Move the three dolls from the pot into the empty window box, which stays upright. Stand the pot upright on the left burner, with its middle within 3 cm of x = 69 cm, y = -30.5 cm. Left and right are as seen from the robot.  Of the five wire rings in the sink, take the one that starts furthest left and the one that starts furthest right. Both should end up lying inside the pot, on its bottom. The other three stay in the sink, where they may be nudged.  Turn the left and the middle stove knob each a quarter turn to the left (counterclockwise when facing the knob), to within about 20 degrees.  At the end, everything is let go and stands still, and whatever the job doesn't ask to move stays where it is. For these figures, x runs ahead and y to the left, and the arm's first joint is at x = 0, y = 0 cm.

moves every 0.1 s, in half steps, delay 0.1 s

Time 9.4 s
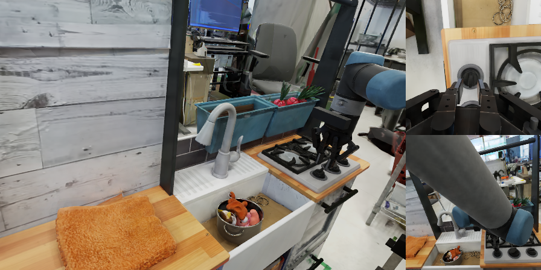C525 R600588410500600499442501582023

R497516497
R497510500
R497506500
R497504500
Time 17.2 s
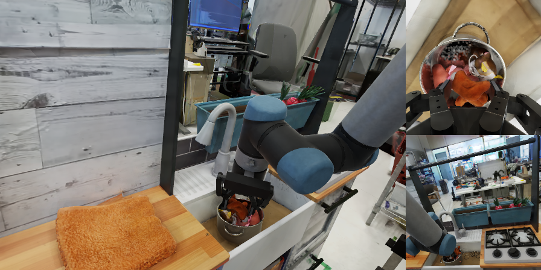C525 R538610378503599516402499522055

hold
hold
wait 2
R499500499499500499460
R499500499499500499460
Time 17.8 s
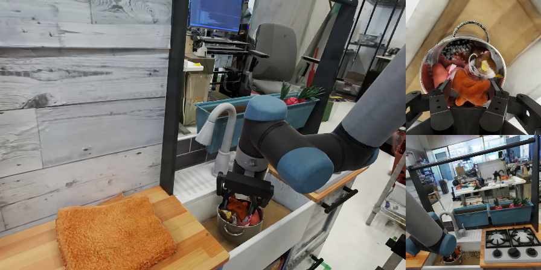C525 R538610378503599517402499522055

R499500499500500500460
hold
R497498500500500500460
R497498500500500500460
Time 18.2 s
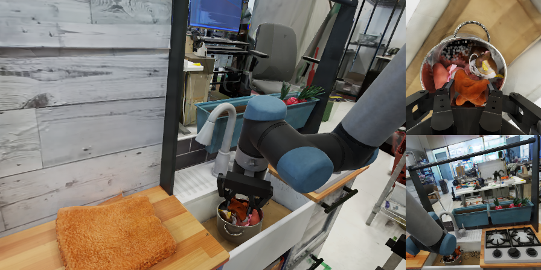C525 R538610378503599516402500522042

R499500499500498500460
R499500499500498500460
R500498500
hold
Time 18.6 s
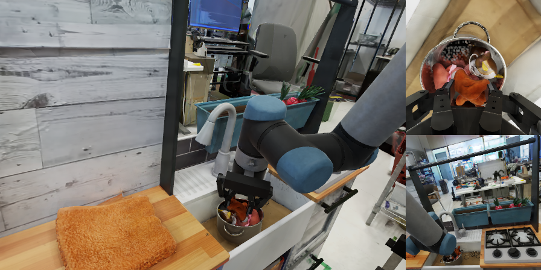C525 R538610378503599516402500522042

R500478497
R499456493
R498428489
R498406483
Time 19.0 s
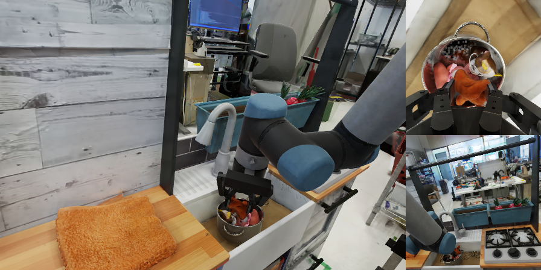C525 R538608378503599516402500521042

R500368486
R506338489500498500490
R524318516504482504490
R538306544508464509490
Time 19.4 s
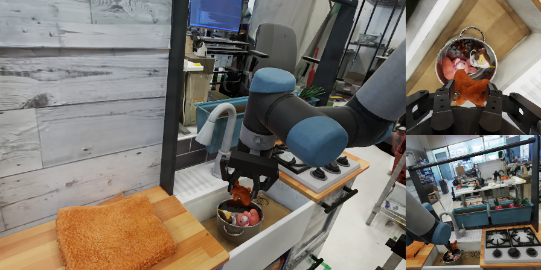C525 R538594377503599517402499520042

R553304568514450512490
R564304585515442513490
R570310604517436515490
R573316615518434516490
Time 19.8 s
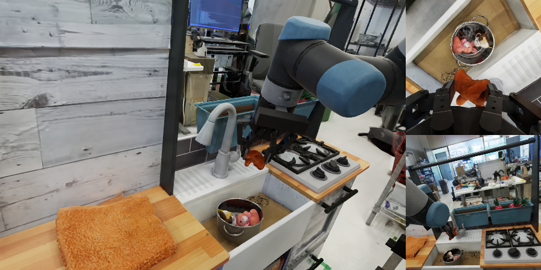C525 R543571384495598521400495502042

R571340642522436515490
R566362666529440514490
R556400691535446511490
R547432711541452511490
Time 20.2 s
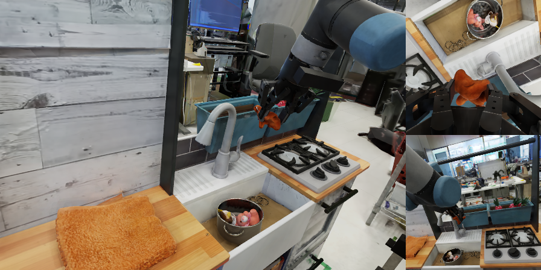C525 R550551399483595526404489475042

R527462716541456508490
R509484714539460507490
R486504683531466504490
R467520652524470499490
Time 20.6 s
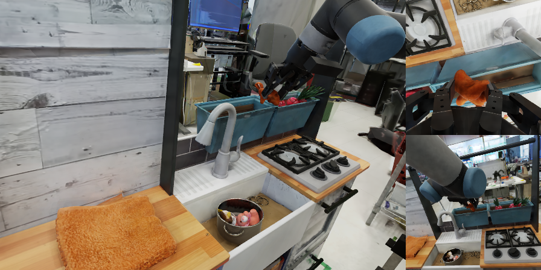C525 R553545427472588538412492453042

R468542607510480496490
R474560571499488490490
R483566541490494490490
R491568520486498488490
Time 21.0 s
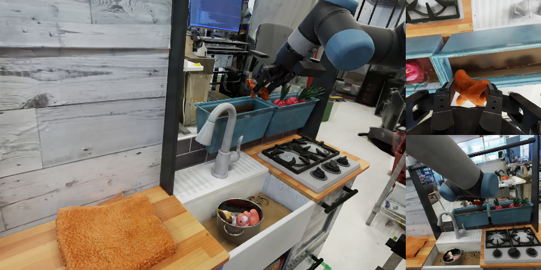C525 R550548439470587540416496446042

R495552510489498491490
R498538504492500494490
R500524500496500496490
R500516500
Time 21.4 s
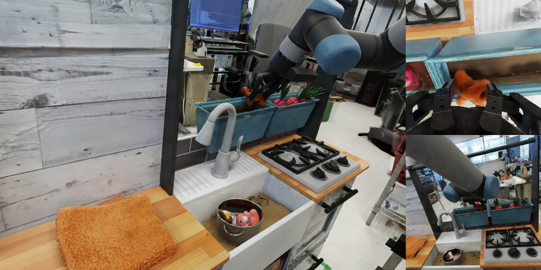C525 R549554441473589536416497446042

R500510500
R500508500
R500506500
R500504500
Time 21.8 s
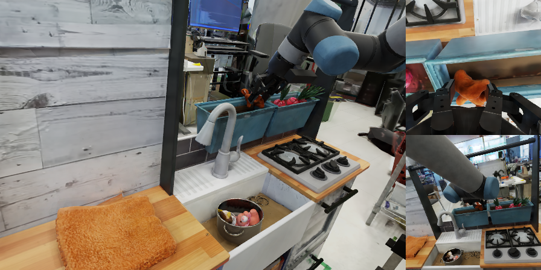C525 R549555441474590535416497446042

hold
hold
hold
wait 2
R500498500500500500515
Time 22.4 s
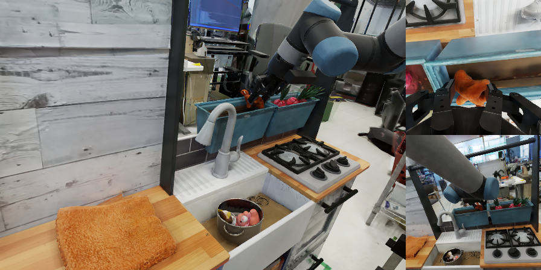C525 R549556441474590535416497446042

R500498500500500500515
R504476496503500503515
R509454492505500506515
R528424463510488502515
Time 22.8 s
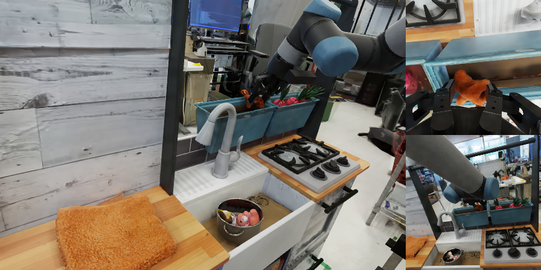C525 R549555441474590535416497446049

R550402436513478496500
R554426391508456482500
R553456354501440469500
R532498324491426459500
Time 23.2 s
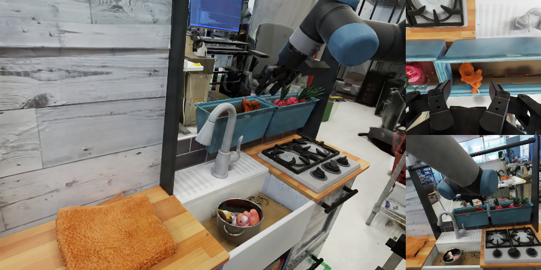C525 R553547434472589536421500439057

R515532305486418453500
R493564300482414448500
R479586300479412448500
R465614316481414463500
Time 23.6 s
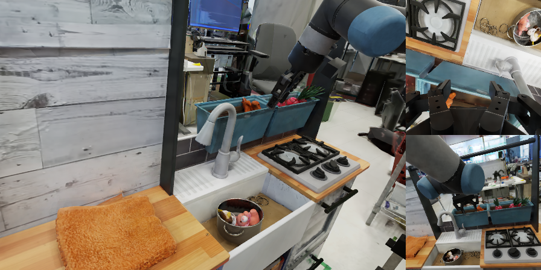C525 R555551409481596522450510414057

R457634332479418478500
R446656355480424494500
R442674374479428504500
R440682389478434509500
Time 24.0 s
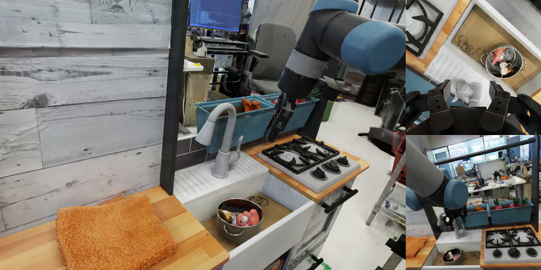C525 R550564392485598510478507403057

R438684399480438511500
R443668413481446512500
R449650425484452509500
R459616442488464508500
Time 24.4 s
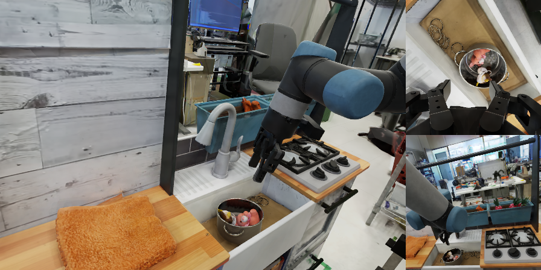C525 R543586380480598497504498400057

R469590458490472507500
R480558472494482505500
R488536484497490503500
R493518493499494501500
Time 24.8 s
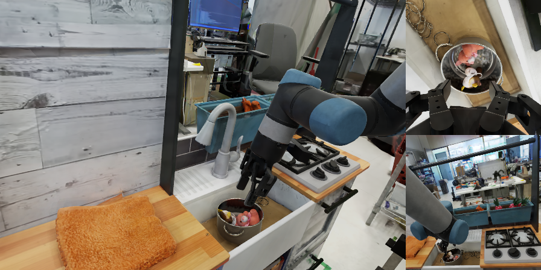C525 R539597375478597490517493402057

R496510496
R499504499
hold
hold
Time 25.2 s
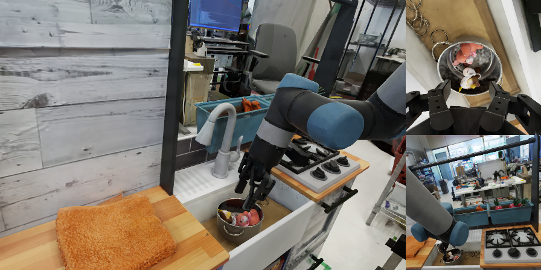C525 R538599374478597489518493402057

hold
hold
R493524496496508507488
R486546491493518513488
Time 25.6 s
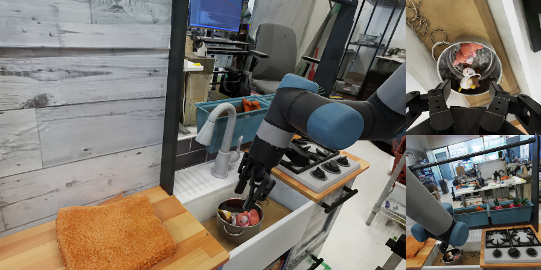C525 R538599374478597489519493402057

R480566491493518513488
R479578495494514511490
R482572498496510507500
R484564501498506504500
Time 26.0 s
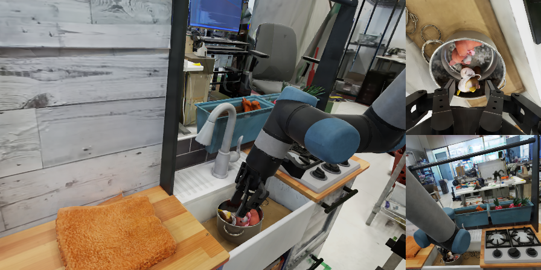C525 R536606373473596488513491401045

R486552502
R487544501
R490532501
R494520500
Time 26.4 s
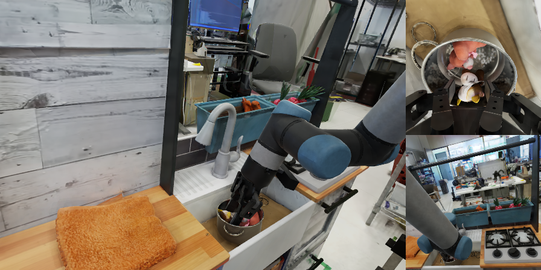C525 R534613373472595488512491401045

R497512500
R499506501
hold
hold
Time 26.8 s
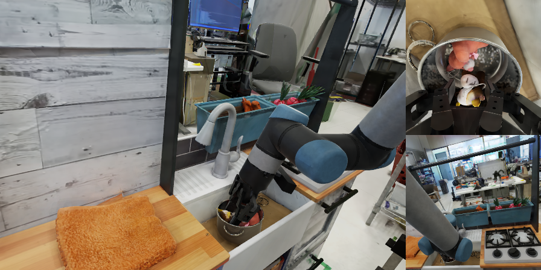C525 R534615373471595488512491401045

hold
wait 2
R501498499500500500460
R501498499500500500460
R501498499500500500460
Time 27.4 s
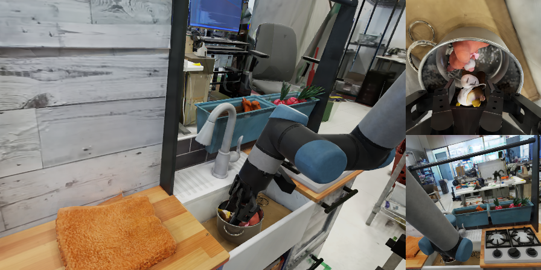C525 R533615373471595488511491401045

hold
R501498499500500500464
R500498500500500500467
R500498500500500500467
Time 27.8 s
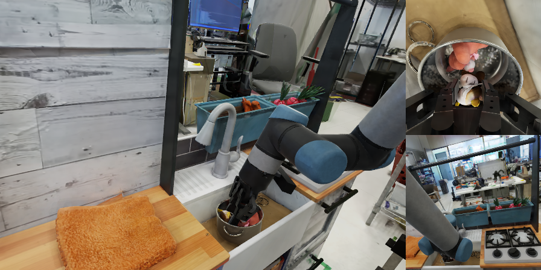C525 R534615373471595488511491401033

R499498501500500500467
hold
R506478503
R511458506
R521430511
R528408512
R536372518
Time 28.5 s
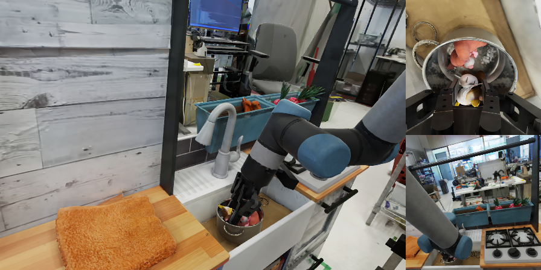C525 R534611373471595488511491401033

R542340524
R539314535510520496490
R533296543519536494490
R525284550526552492490
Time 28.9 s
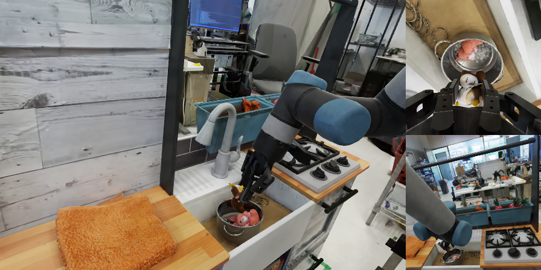C525 R538593376472595489509492401033

R519278556530560491490
R515278566533566491490
R512280574536570491490
R508302605534570501490
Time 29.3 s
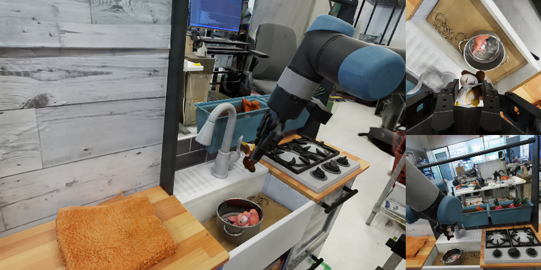C525 R541567383475597507486503401033

R503324635532570514490
R492374670530566526490
R481414696530562538490
R438452676524552538490
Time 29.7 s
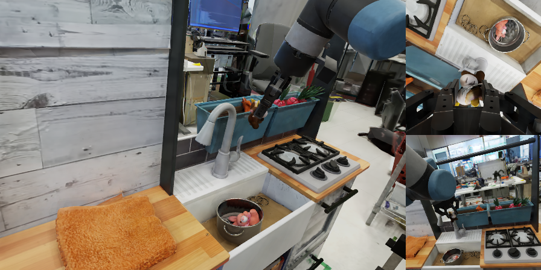C525 R541546397476593527458515410033

R396482647517544533490
R374504597511532526490
R364518557506524521490
R386538528497516508490
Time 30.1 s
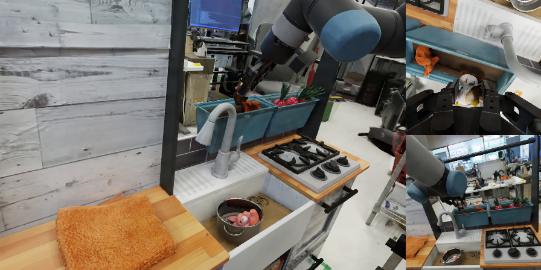C525 R531542416470587540440515422033

R413556513489510500490
R445572505483506491490
R469584502479504487490
R483580499482502487490
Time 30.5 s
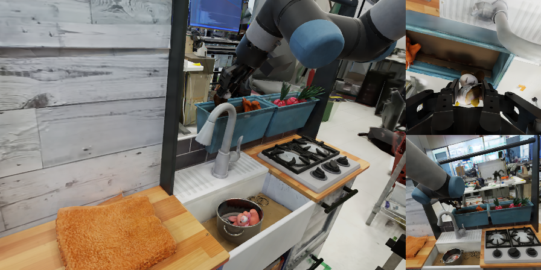C525 R520547418471588539435512425033

R493576498482500487490
R496556498488500490490
R497538500492500494490
R497524500496500496490
